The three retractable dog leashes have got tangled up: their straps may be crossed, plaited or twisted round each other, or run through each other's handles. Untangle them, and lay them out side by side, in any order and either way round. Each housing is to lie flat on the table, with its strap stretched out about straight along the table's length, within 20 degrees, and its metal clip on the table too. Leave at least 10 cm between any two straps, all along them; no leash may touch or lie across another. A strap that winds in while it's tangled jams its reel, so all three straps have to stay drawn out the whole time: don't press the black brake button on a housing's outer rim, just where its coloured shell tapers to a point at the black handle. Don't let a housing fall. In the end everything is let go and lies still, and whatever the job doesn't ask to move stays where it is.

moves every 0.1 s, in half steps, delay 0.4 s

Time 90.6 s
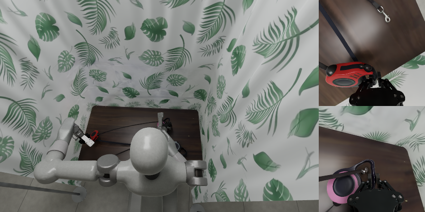C560 R530829402535561571589455495012e556797294 L367827358509599493444499417013e370727294

L502498504
hold
hold
hold
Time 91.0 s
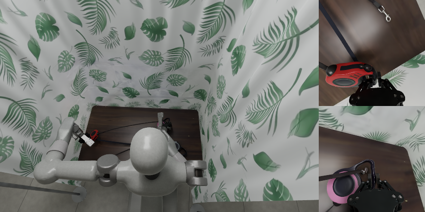C560 R530829402535561571589455495012e557796294 L367826359509599494444500417013e370727294

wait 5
R504494518501494491490 L503502517
R509486536502490484490 L504502535500504500490
R515480548502488480490 L508504547
R514476552501488478490 L506506546500504500490
R516476553502488477490 L506506546
R515474555503486478490 L506504546500504500490
R522480545501488481490 L506504543
